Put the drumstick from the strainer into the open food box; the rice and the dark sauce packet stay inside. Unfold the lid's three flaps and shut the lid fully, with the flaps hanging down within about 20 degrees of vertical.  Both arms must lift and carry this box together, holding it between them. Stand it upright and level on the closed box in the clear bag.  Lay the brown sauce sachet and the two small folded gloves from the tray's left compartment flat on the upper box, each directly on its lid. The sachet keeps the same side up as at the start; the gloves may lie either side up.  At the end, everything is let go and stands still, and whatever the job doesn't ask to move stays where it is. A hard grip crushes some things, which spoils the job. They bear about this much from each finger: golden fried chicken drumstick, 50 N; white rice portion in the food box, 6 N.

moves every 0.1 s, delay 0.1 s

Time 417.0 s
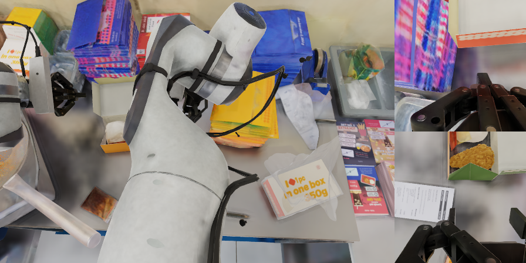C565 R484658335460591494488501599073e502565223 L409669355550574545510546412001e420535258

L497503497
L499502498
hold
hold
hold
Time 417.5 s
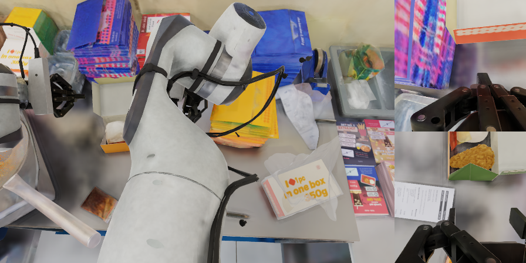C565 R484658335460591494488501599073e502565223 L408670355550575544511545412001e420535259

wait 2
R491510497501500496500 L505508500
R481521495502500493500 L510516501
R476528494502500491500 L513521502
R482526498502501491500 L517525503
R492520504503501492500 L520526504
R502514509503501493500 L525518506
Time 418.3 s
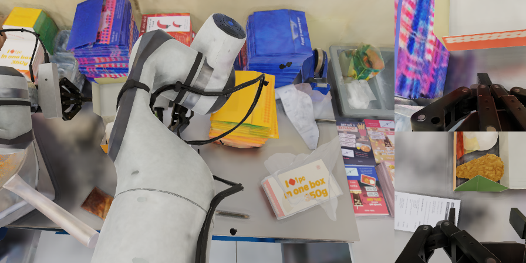C565 R476662331462592493487502599073e501566220 L413675355550574544511545411001e421537261

R506510512503501494500 L529510508
R506509512503501494500 L524494508
R506509512502501495500 L517481506499499501500
R505508510502501495500 L509469500495499499500
R504507508501501496500 L505460494491499496500
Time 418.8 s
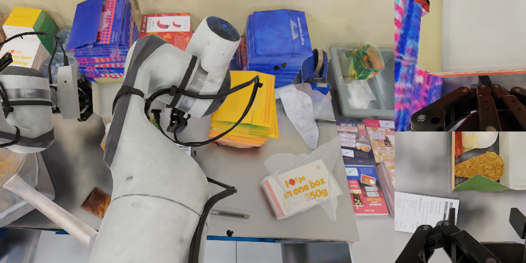C565 R477663332464593495488501599073e500568220 L422677356551575543509545411001e423538263

R503505506501500497500 L503455483486500494500
R501502503 L504454475483500492500
L509459463481501491500
R499497499 L514467454480501491500
R499496498 L519479446484500492500
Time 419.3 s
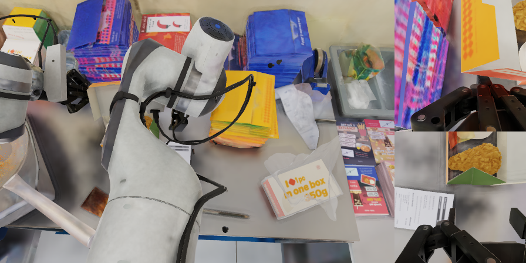C565 R478666334469595496488500599073e498572220 L422665352555578529511528405001e421533255

R499497497 L522489443488500494500
R499498496 L522501443492500496500
R499498496 L522508445494500498500
R499498496 L518516452496500499500
R499498497 L514522460
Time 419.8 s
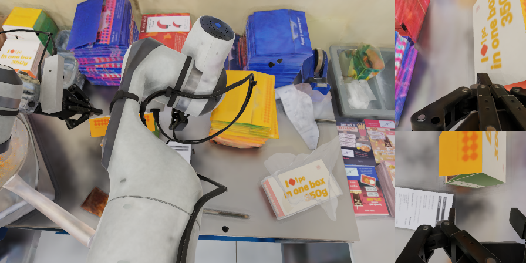C565 R478665334468595496488500599073e498572220 L427665336560578519512515402001e420529248

R499498497 L510520472
R499498498 L508516481
R499498498 L506514489
R499498498 L505513493
R499498498 L504511495
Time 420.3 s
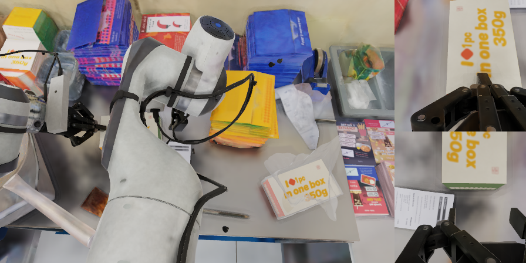C565 R478665334468595496488500599073e498572220 L429671327561577519512514402001e420529247

R500499498 L503509496
L489500497
L475493496
R501501499 L474493496
R497515498 L471497496497500505516
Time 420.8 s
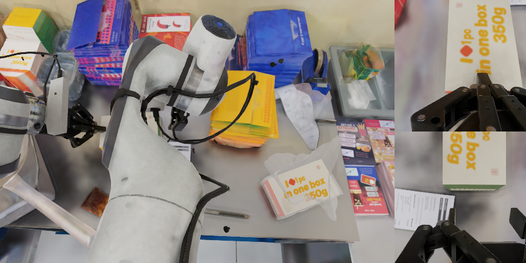C565 R477664334467594496488501599073e499571220 L427672327560578519512515402001e420529248

R493529498 L476502496494500508516
R491538499 L485513496491500512540
R492540503 L491521498489499514529
R494537507503500499500 L497525499489499514526
R497526510504500498500 L501522499491499511512
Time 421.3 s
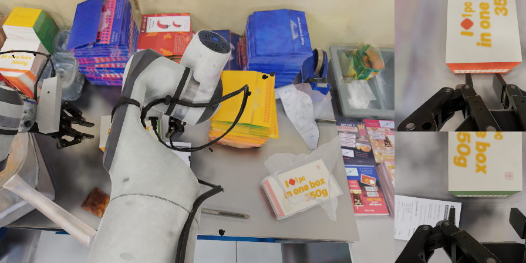C565 R475673330465594493489504599073e498572221 L419674327551584516512511401038e419529248

R498523512504499498500 L500521500492499510528
R498522513504499497500 L498518500492499510528
R498522513504499497500 L497516500493499509526
R498523514505499497500 L498514501494499508513
R497522514505498497500 L499512500494500508500
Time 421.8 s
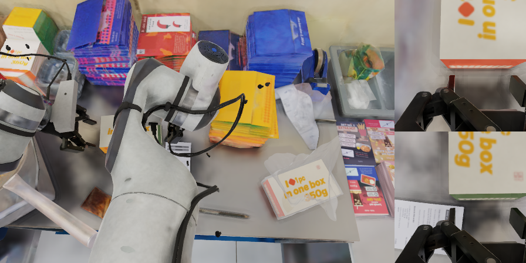C565 R473678329464593492490504599073e498574222 L419681326542590510512506401072e423532253

R497522514505498497500 L499512500494500508500
R497521514504498497500 L499511500494499508500
R498521514504498497500 L499511501495499507500
R499518515504498497500 L499508501496499506500
R499515515505498497500 L499506500497499504500
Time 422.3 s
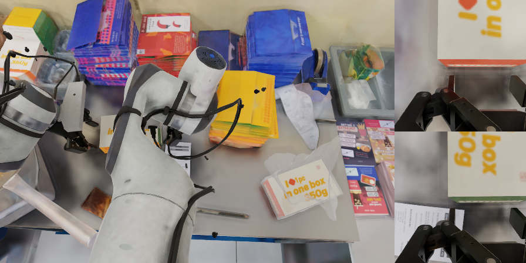C565 R473682329464593492489504599073e497576222 L419684326536593506512502401072e425533255

R499513515505499497500 L499503500498500504500
R499512514505499497500 L499502500498500503500
R499512513504499497500 L499501500498500503500
R499512513504498497500 L499501500498500503500
R501512511504498497500
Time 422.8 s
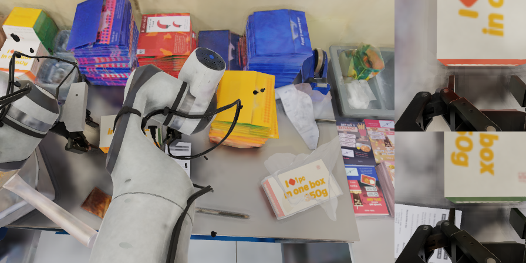C565 R472683330464593494489503599073e497577223 L419685326535594505511501401072e426534256

R503511509503499497500
R504508506502500497500
R503503503 L497500500
R501498501 L497500500
R500495500 L498500500
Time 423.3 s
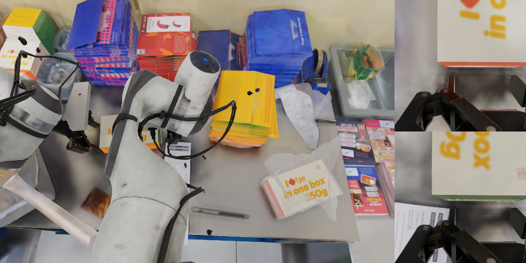C565 R473687333468595496488500599073e495582223 L419686326533594504511501401072e427534256

R499494499
R499495498
R499496497
R499497496
R499498496
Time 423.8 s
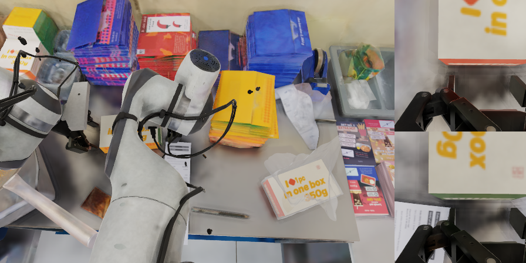C565 R473686334468595497488499599073e495582223 L418686326532594504512501401072e427534256

R499498496
R499498496
R499498496
R499498496
R499498496
R500499496
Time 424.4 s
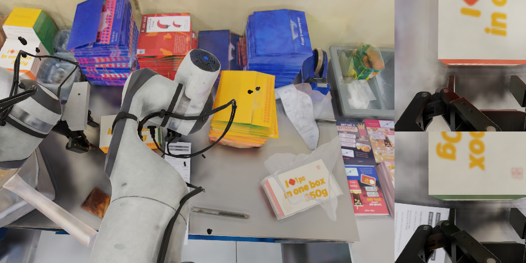C565 R473686334468595497489500599073e495582223 L418686326532594504512501401072e427534256

R501500497
R502501497
R502501497
R502501498
R502501498
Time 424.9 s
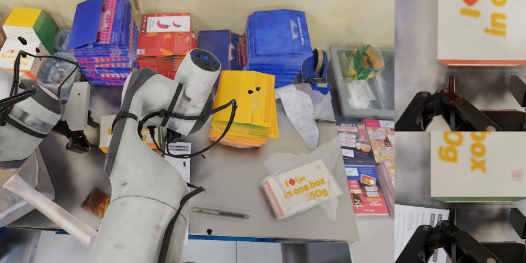C565 R472685333467594496489500599073e496581223 L419686326533594504512500401072e427534256

R501500499
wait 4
L503502501
L505504503
L505504503
R499501501 L507504503
R497502500 L508504503
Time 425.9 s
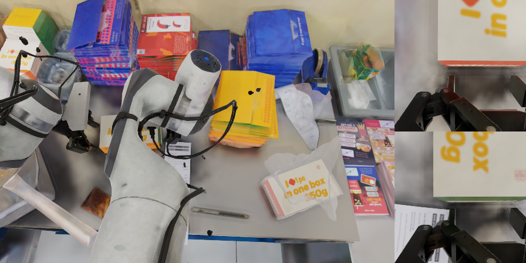C565 R472685333467594496489500599073e496581223 L419686326533594504511500401072e427534257

R494502500 L509503503
R492503500 L510502503
R491503501 L511502503
R490503502 L511502503
R491503503 L510502503
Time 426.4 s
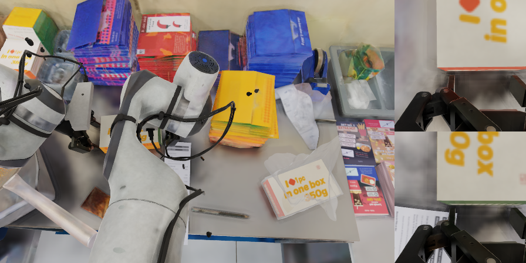C565 R471686331467594495488501599073e495581222 L420686327533594503510500400072e428534257

R492502505 L508502503
R493501505 L506501503
R494501506 L505501503
R494501506 L503501502
R494501506 L501501502
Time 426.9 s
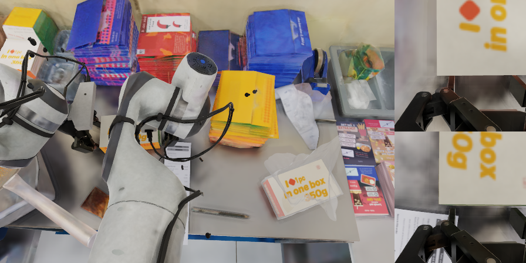C565 R471686331467594495488501599073e495581222 L423686327534594503510500401072e428534257

R495501505 L499501502
R497502505 L498501501
R500502504
R501503504
R501502503
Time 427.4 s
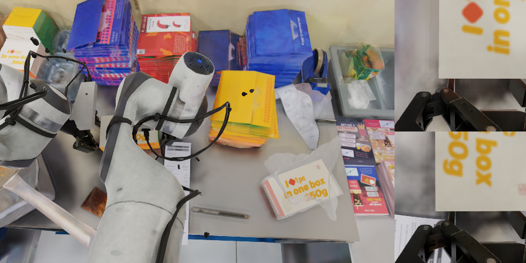C565 R469686332467594496489500599073e495581222 L423687327533594504512500401072e428534257

R501502502
R502502501
R502502500
R502502500
R501502500
R502501500
R502501500
hold
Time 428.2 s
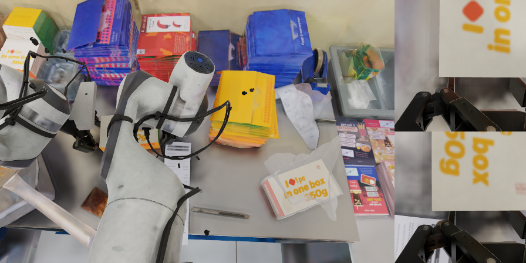C565 R469686333467594496489500599073e495581223 L422687327533594504512500401072e428535257

hold
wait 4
R499499500 L501500500
R498499499 L502500500
R497500498 L503500500
R496500498 L504500500
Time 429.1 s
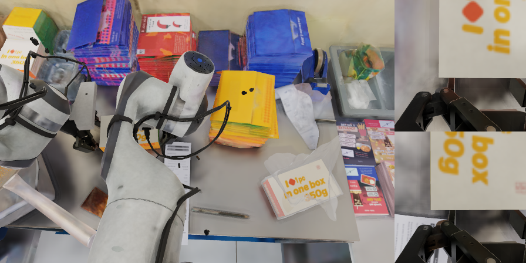C565 R469686333467594496489500599073e495582223 L423687327533594504512500401072e428535257

R496500498 L504500500
R495500498 L505500501
R493500497 L507500501
R491500497 L509500501
R482498493498499503500 L518498501499501497500
R473495488497499505500 L526496500499502495500
R464493485497498507500 L535495500498502493500
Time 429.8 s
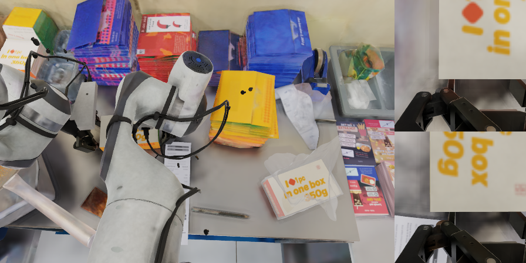C565 R469687333468595496488500599073e495582223 L423687327533594504511501401072e428534257

R455492482496498509500 L543494500498503492500
R454480483496498509500 L543483501498503492500
R453468483496498510500 L544471502499503492500
R456454481496498510500 L546457500499503492500
R459442478496498510500 L547443496499503492500
R459449476496498510500 L547448494498503492500
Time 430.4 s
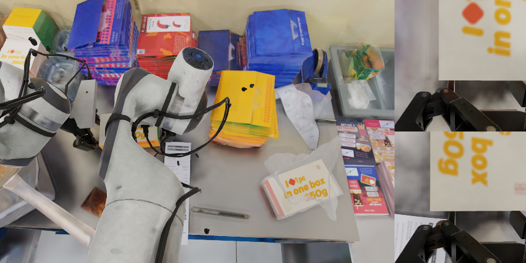C565 R469683334468595497489499599073e495581222 L423684329532595505511501401072e427533255

R462444470495497510500 L549440487498502492500
R466440465494497511500 L552435481498502492500
R466449465494498511500 L551445481497503492500
R469445462494498512500 L554440479498503493500
R467459463493498513500 L551454480498503493500
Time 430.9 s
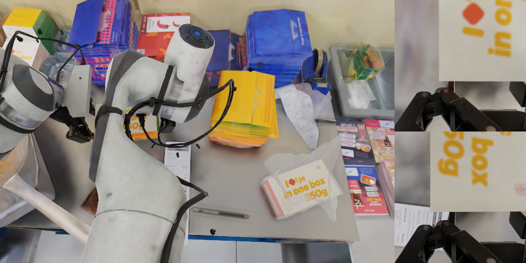C565 R470669335470595499488498599073e496577219 L425671329532595506512502401072e423528244

R470454461493498512500 L553449477497503494500
R478456456493497512500 L560452471497502494500
R476463459493497512500 L558459474497502494500
R483465455493496513500 L563461469498501494500
R477475458493496513500 L557470473498501494500
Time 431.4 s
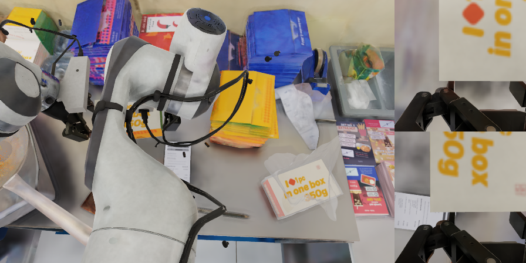C565 R475656331471596499488497599073e499569213 L430659325532594506512502401072e418523230

R484481454493495513500 L563475467498500495500
R490486451493494513500 L568479463498500496500
R485488455493494513500 L563482468499500496500
R483490456493494513500 L561482470499500496500
R486490454493494513500 L562483468500500497500
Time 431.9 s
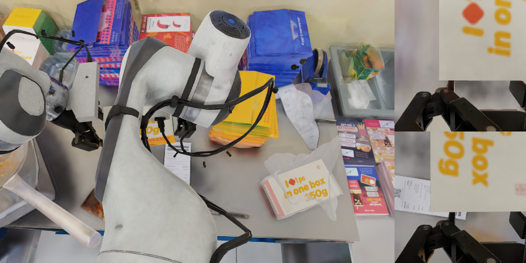C565 R484653324470595498486498599073e501565207 L438655317533594506515501401072e416522221

R492491450492494512500 L567482464500499497500
R486491454492494512500 L561483469
R485492454492494513500 L559482470501500497500
R487494453492494513500 L561482469501499497500
R495495451492494513500 L567482467501499497500
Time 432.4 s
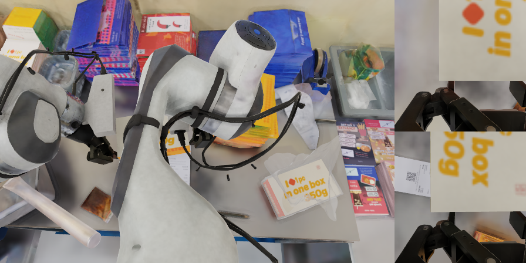C565 R493653317471596497483498598073e503562202 L448655309533594506518501402072e415522213

R497495450492494513500 L569482467501499497500
R501496451491493513500 L572481468502499496500
R502498452491493513500 L574481470502498495500
R501499455491493513500 L572480473502498495500
R503500457491493513500 L574480476502498495500
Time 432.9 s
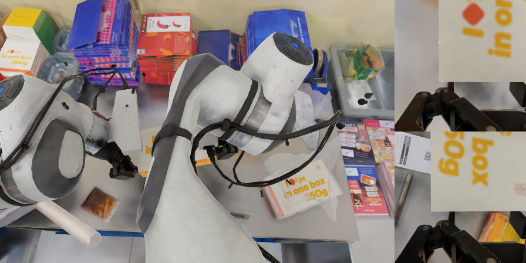C565 R507652310471596496479497598073e505559197 L462655299531595508521501402072e414522207

R504501459491494513500 L576480479502498495500
R504502461491494513500 L575479482503499495500
R505503464490494513500 L577479485503499494500
R507505466490494513500 L578480488502499494500
R507506469490495513500 L579481490502499495500
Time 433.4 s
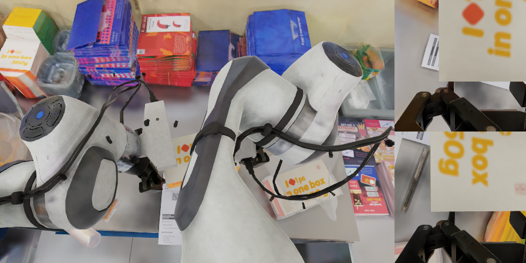C565 R522651304471596496476497597073e507557196 L478654293532594510525502403072e416522205

R509506472490495513500 L581482494502499495500
R497506475490495513500 L569484498501500495500
R499506477491495513500e525466520 L571485500501500495500
R501507478491495513500 L573486501501499495500
R508507478491495512500 L581485500501499495500
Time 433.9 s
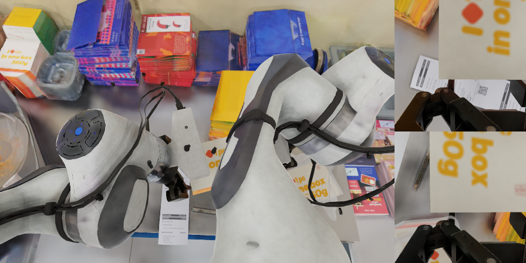C565 R536651302470595494474498596073e508554200 L492653289532594512527503404072e420522207

R498508478491495513500 L571485501501499495500
R500509478491495513500 L573485501501499495500
R501509479492495513500 L573485502501499495500
R507509479492495513500 L580485502502499494500
R497509479492496513500 L569484503502499495500
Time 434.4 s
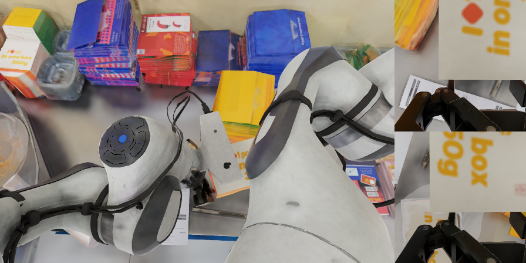C565 R550651301471595492471499596073e510551207 L506653287533594512529502404072e426522212

R499511479492496513500 L572485503502499495500
R500511479492496513500e535465523 L573485503502499495500
R506512479492495513500e538463526 L579484503502499494500
R496511480493496514500 L569484505502499494500
R498512480493496515500 L571484505502499494500
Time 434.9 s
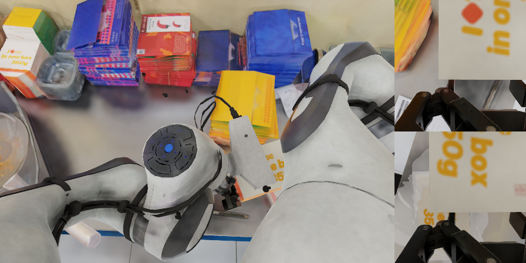C565 R564651299472596491470500595073e513548215 L520653285533594512531502405072e432522218

R499513481493496515500 L572484506502499494500
R505513480493495514500 L578484505502498494500
R509513481493495514500 L583484505502498493500
R497512483493495514500 L570484507502498493500
R494512484493495514500 L567485508502498493500
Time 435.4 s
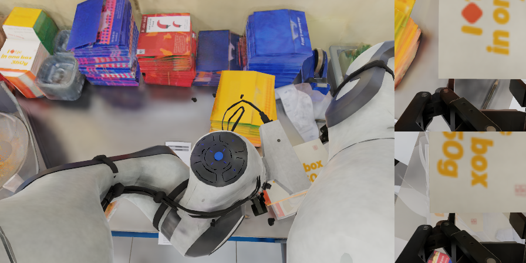C565 R578651297472596491469500595073e519544223 L534653282533594512532502405072e438524224

R491518485493495514500 L564491509503498493500
R491524484493495514500e548471521 L564495509503497494500
R488527484494495514500e548472521 L562497509503497493500
R481529485494495515500 L555501510503498494500
R474529485494495515500 L548502511503498494500
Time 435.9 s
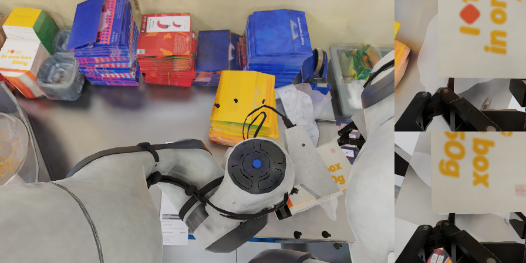C565 R589654296472596490468501595073e526540231 L546655281533593513533501406072e445527229

R468527486494496515500 L542501513503498494500
R464525487495496514500 L538498514503498494500
R462522487495496514500 L537496514503498494500
R462521486495496514500 L537494513503498494500e523510499
R462521485495496514500 L537493513504498493500e524510496
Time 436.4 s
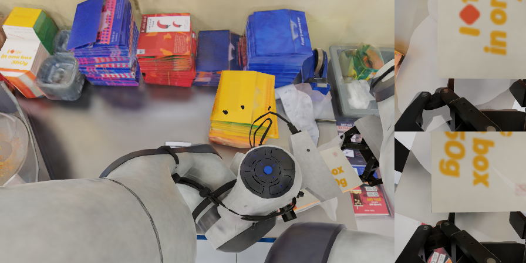C565 R593659296472595489468502595073e532538235 L549661281533594512533501406072e451529231

R462522485495496515500 L537492512504499493500
R461520485496496515500 L536490513504499493500
R460517486496497515500 L534487514504499494500
R458513487496497515500 L533484516504499494500
R457511488496497515500 L532483516505499494500
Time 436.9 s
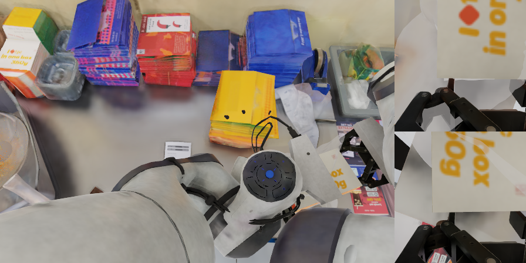C565 R594663295472595488467502594073e533538238 L551664280533594512534500406072e455531230

R457511487496497514500 L532482515504499494500
R457512486496497514500 L532483514504500494500
R457512485496497514500 L532483514504500494500
R457512485496497514500 L532483514504500494500
R457512485496497514500 L532483514504500494500
R456519485496497514500 L530489513504499494500
R455525484496497514500 L529495513504499494500
R454531484496497515500 L529500513504499494500
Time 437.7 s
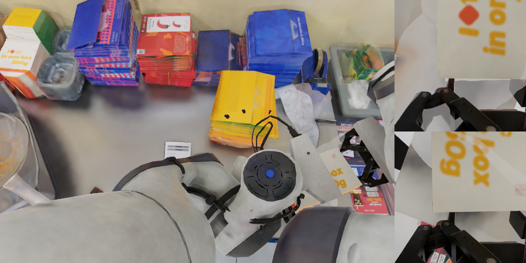C565 R594663296472595488467503594073e534538238 L551664280533594512534500406072e455531230

R454533484497497515500 L528503513504500493500
R454532485497498515500 L528503514505500493500e523512501
R453530486498498515500 L528501515505500493500e522512500
R454527487499498515500 L528499515505499494500
R454525488499497515500 L529498516505499495500
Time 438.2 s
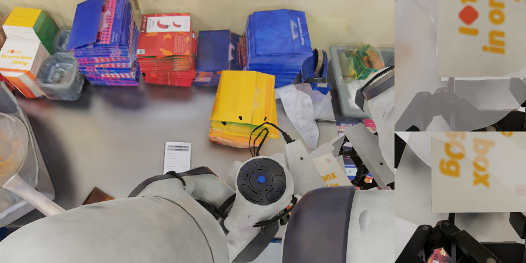C565 R594671295472595485467505594073e537538243 L550671279534593512534500406072e459533231

R454520489500497515500 L529493516504499495500
R454516489500498514500 L529490517504499495500
R464508493501498512500 L520490513503499496500
R474503497502498510500 L512490509503499497500
R485498500502498508500 L503491506502499499500
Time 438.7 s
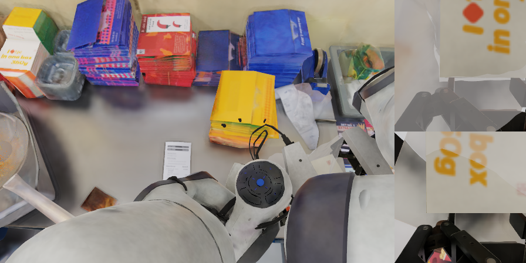C565 R594674294471594485467505594073e538539245 L550672279534593512534500406073e461534231

R495494504503498506500 L495491502501500500500
R504491507504498505500 L487492497500500502500
R513489509504498503500 L479493491499500503500e489490483
R511475506503497503500 L476476488498500503500
R507462503501496504500 L476459485498501503500
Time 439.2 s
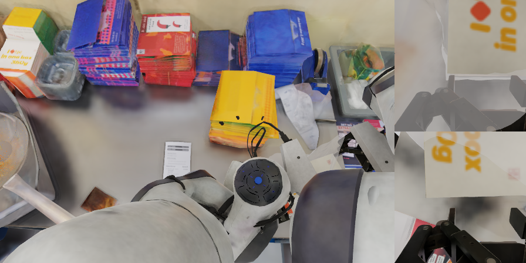C565 R599670298472595488469503595073e539538245 L549672281533593514535501406073e459533230

R502451501500496505500 L478443483498501502500
R497447501500496505500 L478434483
R498467509501490502500 L466443485495504502500
R501488517502485500500 L455455488492508504500
R502506519502482499500 L451468490491510505500
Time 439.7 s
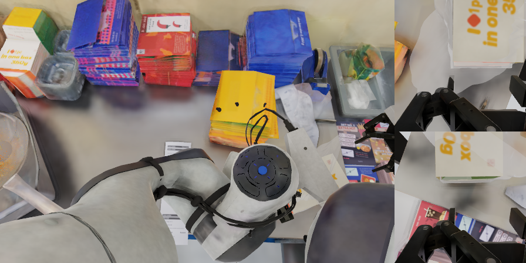C565 R604652302472596491466499594073e539536240 L544654280532594512534501406072e446526225

R504514522503479500500 L447481497491513506483
R508516525505478501500 L446489504491514506483
R509514528506478502500 L445495508491515506485
R508512530506478503500 L446498511491515506484
R506509531507479503500 L449498511490514505484
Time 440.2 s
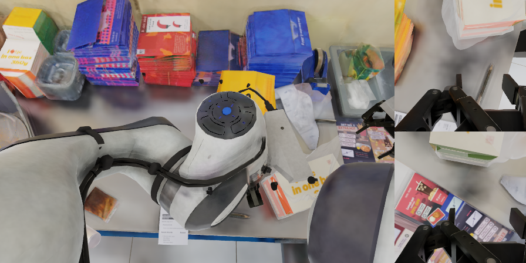C565 R610653310481598489448499585073e542537245 L527648283525597499520493402055e432523224

R504508532507479503500 L451498511490514504485
R500506526506482504500 L463496508492511503500
R500506526506482503500 L464495509492511503484
R501506527507481503500 L463495509491511503484
R503506530507480502500 L458496512490512504485
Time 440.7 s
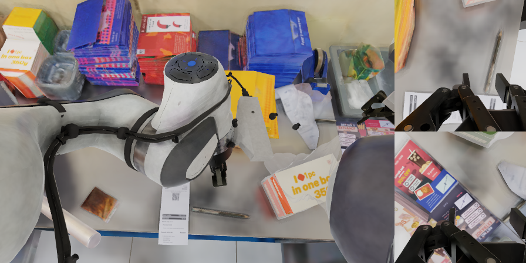C565 R615655319485599491433497574073e547538251 L511649290519597487507486401031e429523226

R501505525506483502500 L464497512492510504500
R502504527507482502500 L461499513492511504484
R504504529507481501500 L459502512492512506484
R506505533508479500500 L453505513491514507485
R503505526506483501500 L461505512493511507500
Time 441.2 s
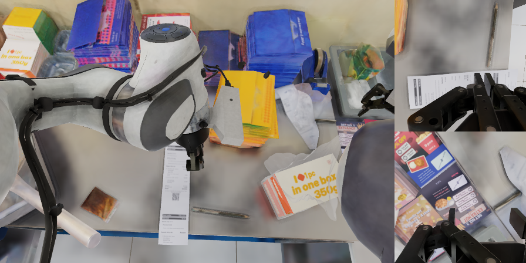C565 R619657328489599494421494560073e551540255 L498648294514596476496476403008e428523228

R505505528506482500500 L458505509493511507493
R506505530506481500500 L455506505493512508493
R509506535507479498500 L448506502492513508493
R506506529506484499500 L459504502494510506500
R508508530506484498500 L458504499494510506500
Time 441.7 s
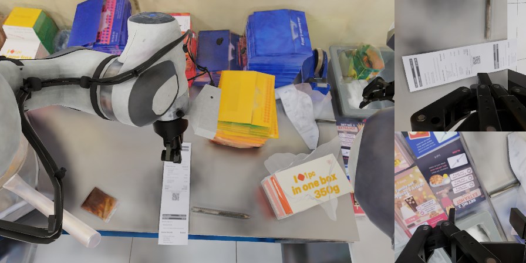C565 R623658336490600498411492544073e555541259 L484651297505594467486468406001e430524231

R508508532507483498500 L455505494494511506500
R509508537508481498500 L449506490493512507500
R506507533507484499500 L457505491494509506500
R506507535508484499500 L455506487494509505500
R507506537508484499500 L453507483494510505500
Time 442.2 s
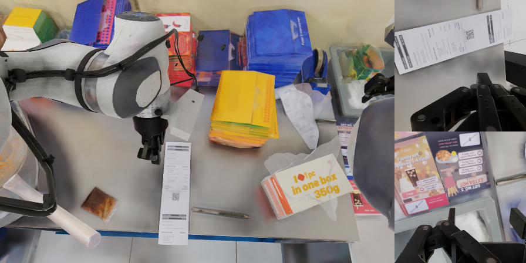C565 R628659343494600501404494528073e557544264 L471653296497592462478462410001e430524232

R508506541509482499500 L448509479493511506500
R506505537509485499500e501517517 L455507480494509505500
R507505538509484499505e501519518 L454506479493509504500
R507505539509483498505 L453504478493510504500
R509505542509481498500 L448504476492511505500
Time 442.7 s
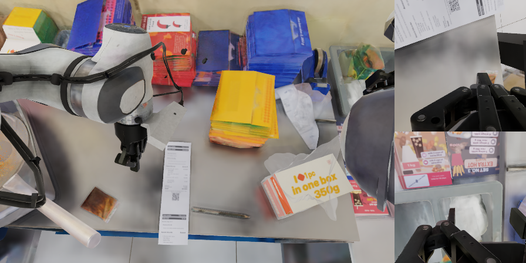C565 R632661352496600506401495511075e559549269 L457657292489590457471456415001e429524233

R507503538508485499500 L457502479494509504500
R509504542510483499500e506522519 L458504477493510504500
R512503547511480498500e507526521 L457506475492511504500
R510502544510481498500 L462505476493511504500
R507501534507486498500 L462511473494508503500
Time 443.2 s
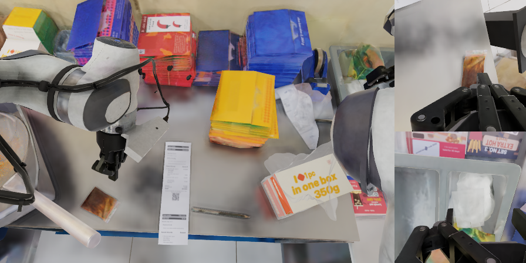C565 R637663362498599512400499491078e561555274 L443660287479586453465448422001e427524233

R501500525506492500500 L463515470496505502500
R496498519505495502500e496513507 L468514474498503501500
R494496515505496503500e494511505 L472520472
R495494513505496502500 L475524469
R496494512504497501500 L481520473
